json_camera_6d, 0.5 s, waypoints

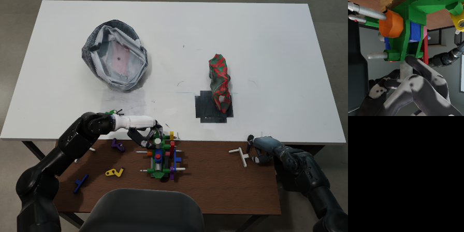R 277 144 1164, -78 46 43, -27 -86 43, 19, tips -74 91 151, -80 133 160, -83 101 130, -110 121 131, -96 103 84. L -53 87 1018, 69 72 -8, 70 -63 34, 20, tips 65 100 154, 69 143 159, 74 111 130, 101 133 132, 88 112 84. Camera 1102, 1 -49 -87
{"right": {"position": [0.277, 0.144, 1.164], "rotation": [-0.566, -0.216, -0.796, -0.270, -0.863, 0.426], "gripper": 0.019, "thumb": [-0.074, 0.091, 0.151], "index": [-0.080, 0.133, 0.160], "middle": [-0.083, 0.101, 0.130], "ring": [-0.110, 0.121, 0.131], "little": [-0.096, 0.103, 0.084]}, "left": {"position": [-0.053, 0.087, 1.018], "rotation": [-0.195, 0.293, 0.936, 0.697, -0.631, 0.342], "gripper": 0.020, "thumb": [0.065, 0.100, 0.154], "index": [0.069, 0.143, 0.159], "middle": [0.074, 0.111, 0.130], "ring": [0.101, 0.133, 0.132], "little": [0.088, 0.112, 0.084]}}

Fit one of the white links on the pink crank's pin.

{"right": {"position": [0.266, 0.151, 1.170], "rotation": [-0.558, -0.216, -0.801, -0.271, -0.865, 0.422], "gripper": 0.000, "thumb": [-0.074, 0.093, 0.150], "index": [-0.080, 0.131, 0.159], "middle": [-0.083, 0.101, 0.130], "ring": [-0.110, 0.121, 0.131], "little": [-0.096, 0.103, 0.084]}, "left": {"position": [-0.053, 0.087, 1.018], "rotation": [-0.194, 0.293, 0.936, 0.697, -0.631, 0.342], "gripper": 0.000, "thumb": [0.065, 0.099, 0.154], "index": [0.069, 0.142, 0.159], "middle": [0.074, 0.111, 0.130], "ring": [0.101, 0.133, 0.132], "little": [0.088, 0.112, 0.084]}}
